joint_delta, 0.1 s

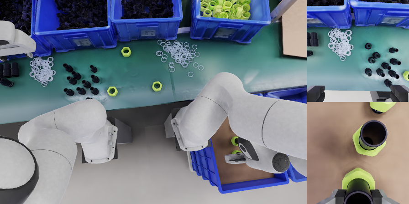R joints -136 35 11 -158 28 194 -109, -210 -473 -46, 0 1 -100, 0 -100 -1, 29. L joints 15 -37 19 -157 14 120 67, 279 424 303, 0 0 -100, 2 -100 0, 78. Camera -81 -36 865, 22 -3 -97, -12 -99 0

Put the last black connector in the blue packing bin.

R488507507504491507497489
